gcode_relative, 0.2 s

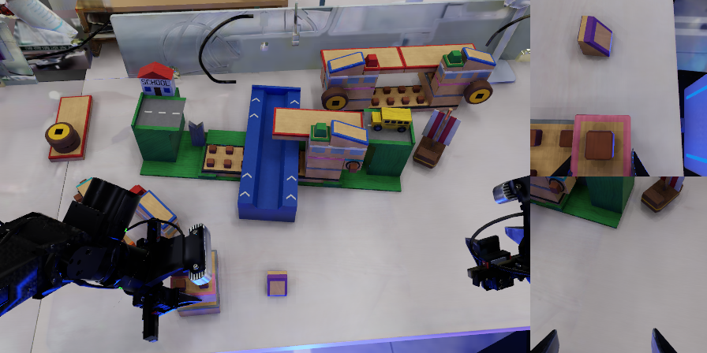R 259 -311 177, 68 19 -71, 26 -96 0, 53. L 232 90 78, 5 -64 -77, -100 -9 1, 31. Camera -2 0 710, 56 -2 -83, -2 -100 1

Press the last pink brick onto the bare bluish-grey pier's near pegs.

T1 G91 G1 X0.0 Y0.0 Z0.0 A0.0 B0.0 C0.0 S54.2
T2 G91 G1 X0.3 Y-0.5 Z-2.5 A-0.1 B-0.1 C0.0 S0.0
